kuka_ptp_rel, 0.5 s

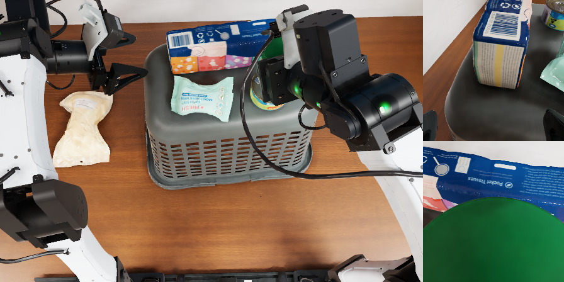R joints 28 88 108 -63 7 6, 362 -82 378, 71 24 -67, 31 -95 -1, 66. L joints 10 112 120 -81 63 70, 417 174 331, 29 -85 -44, -94 -33 1, 78. Camera 24 34 895, 36 0 -93, -2 -100 -1

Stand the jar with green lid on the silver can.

R: PTP_REL {A1 0.13, A2 0.26, A3 0.24, A4 -0.03, A5 -0.14, A6 -0.21}
R: GRIP(55.6)
L: GRIP(77.9)
